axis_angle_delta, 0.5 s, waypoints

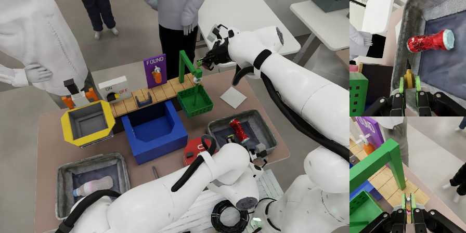R 673 -262 298, 48 60 -65, 78 -63 0, 10. L 345 -312 126, 79 -35 -50, -60 -28 -75, 18. Camera 53 45 988, 48 -15 -86, -29 -96 0

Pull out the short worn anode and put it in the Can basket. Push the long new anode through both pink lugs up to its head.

right rotation: -0.81 0.57 0.13 0.1; gripper: 0.0
left position: 0.0 0.1 0.2; rotation: -0.08 0.48 -0.87 0.5; gripper: 0.0
